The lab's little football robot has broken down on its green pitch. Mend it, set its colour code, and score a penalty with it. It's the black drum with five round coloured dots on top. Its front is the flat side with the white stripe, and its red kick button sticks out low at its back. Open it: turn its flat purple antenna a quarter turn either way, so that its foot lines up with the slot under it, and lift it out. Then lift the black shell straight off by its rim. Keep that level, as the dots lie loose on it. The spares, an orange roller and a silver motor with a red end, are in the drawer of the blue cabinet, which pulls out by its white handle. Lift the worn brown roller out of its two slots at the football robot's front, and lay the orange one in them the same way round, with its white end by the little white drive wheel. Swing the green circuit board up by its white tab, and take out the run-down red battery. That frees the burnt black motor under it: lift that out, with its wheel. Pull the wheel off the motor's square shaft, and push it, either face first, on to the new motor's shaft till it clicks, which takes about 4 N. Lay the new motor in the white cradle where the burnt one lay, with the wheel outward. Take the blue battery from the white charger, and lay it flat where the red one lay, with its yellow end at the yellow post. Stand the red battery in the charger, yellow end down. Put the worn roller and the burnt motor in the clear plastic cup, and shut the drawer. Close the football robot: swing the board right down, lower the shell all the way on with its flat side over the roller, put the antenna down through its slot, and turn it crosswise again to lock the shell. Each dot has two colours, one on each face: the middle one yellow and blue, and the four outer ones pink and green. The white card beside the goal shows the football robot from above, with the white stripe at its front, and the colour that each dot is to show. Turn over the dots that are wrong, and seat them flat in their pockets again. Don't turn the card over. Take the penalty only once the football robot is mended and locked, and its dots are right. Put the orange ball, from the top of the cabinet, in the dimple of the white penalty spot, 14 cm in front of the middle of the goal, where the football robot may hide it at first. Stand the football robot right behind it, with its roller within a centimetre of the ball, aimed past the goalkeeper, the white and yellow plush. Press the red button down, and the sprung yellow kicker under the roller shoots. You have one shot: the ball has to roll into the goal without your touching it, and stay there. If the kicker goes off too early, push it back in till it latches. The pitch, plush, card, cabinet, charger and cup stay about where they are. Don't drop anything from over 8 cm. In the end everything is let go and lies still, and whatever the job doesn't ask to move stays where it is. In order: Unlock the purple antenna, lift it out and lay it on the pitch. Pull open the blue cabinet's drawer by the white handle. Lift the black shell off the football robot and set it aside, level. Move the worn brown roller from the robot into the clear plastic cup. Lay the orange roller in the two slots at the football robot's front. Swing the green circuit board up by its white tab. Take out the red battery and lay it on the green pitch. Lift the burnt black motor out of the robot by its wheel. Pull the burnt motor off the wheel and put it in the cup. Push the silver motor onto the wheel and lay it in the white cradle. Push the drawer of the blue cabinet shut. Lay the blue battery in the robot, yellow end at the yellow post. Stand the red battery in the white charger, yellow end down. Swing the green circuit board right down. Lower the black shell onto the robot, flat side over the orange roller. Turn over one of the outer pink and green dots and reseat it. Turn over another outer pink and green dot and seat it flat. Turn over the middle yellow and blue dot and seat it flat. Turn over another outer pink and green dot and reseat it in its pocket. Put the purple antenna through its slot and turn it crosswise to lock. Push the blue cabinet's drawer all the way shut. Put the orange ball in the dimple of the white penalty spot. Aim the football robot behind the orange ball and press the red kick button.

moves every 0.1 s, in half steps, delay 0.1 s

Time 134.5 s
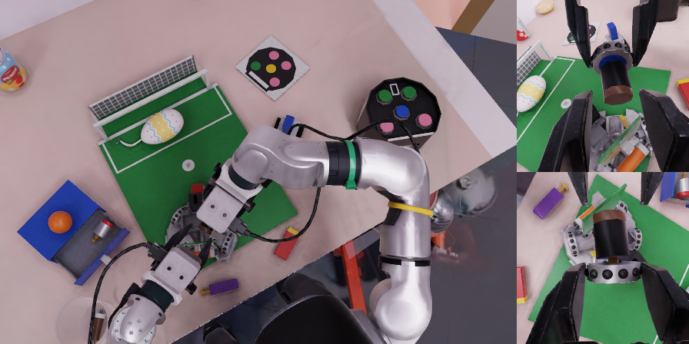C571 R481687296460589477420478555041e546648300 L476682286546538580580522444034e442665204

hold
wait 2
L505508508506494494500
L509516512512492488500
L510522514513492487500
L506514509510496495500
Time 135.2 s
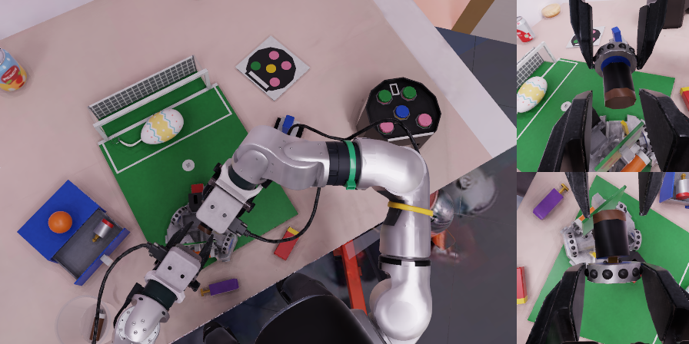C571 R481686295460589477420478555041e546648300 L476684287545532583583520448034e442668204

L506510509
L506510509503500499500
L507512511501498498500
L503512507
L505508508
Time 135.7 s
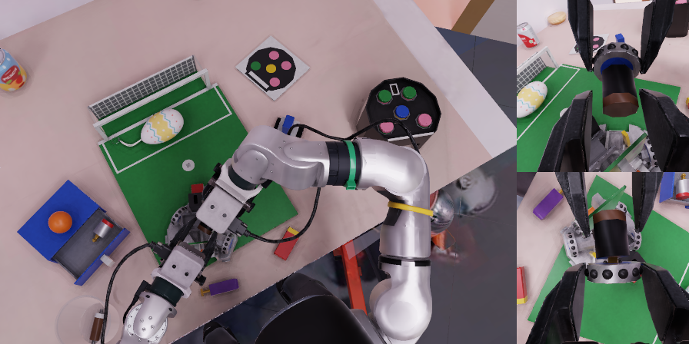C571 R481686295460589477420478555041e546648300 L478685290544527586585520450034e442673206

L506508509
L508508510
L504510505
L501506503
hold
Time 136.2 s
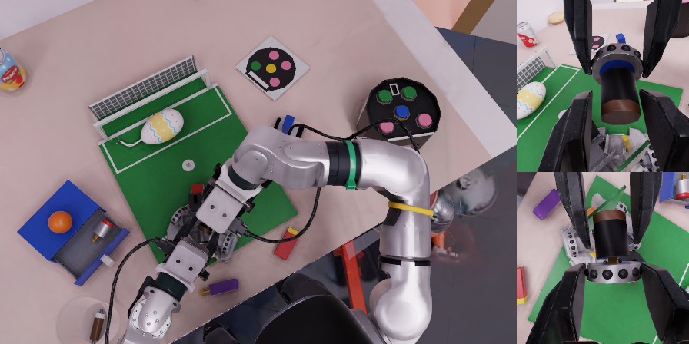C571 R481686295460589477420478555041e546648300 L479686291544528586585519451034e442675208

hold
L503502499502502501466
L504502498502502501466
L503500499502500501476
L503500499500500500476
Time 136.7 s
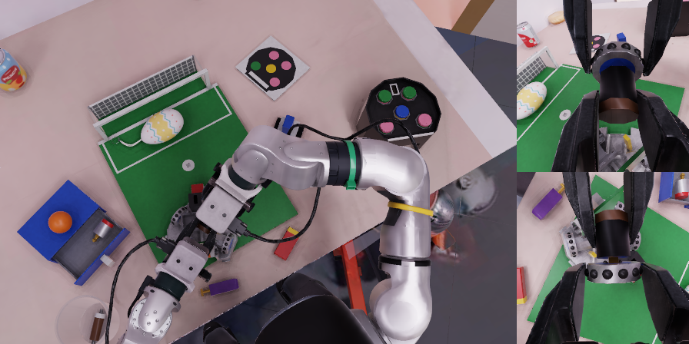C571 R481686295459589477420477556041e546648300 L479686292543527586585520451025e442676208

L503502499500500500476
hold
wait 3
R501500503 L495502490
R503500507 L487502480
R503500507 L487500483
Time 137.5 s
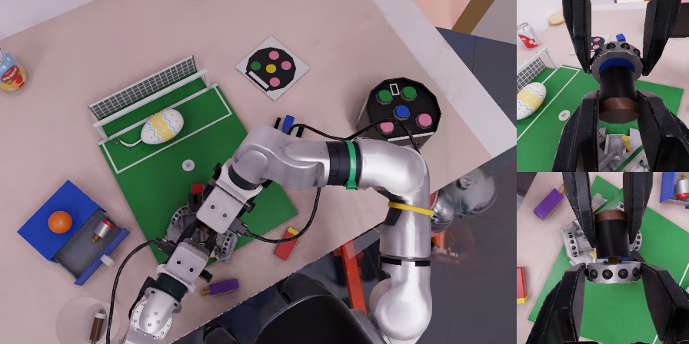C571 R481686295460588476419478554041e546648300 L479687291544526586585520451024e442676208

R505500515 L483502485
R508502521501508498490 L482504487
R510502525501510498490 L479506485
R511504532502514497490 L482506491
R512506538503516495490 L480508490495496504490
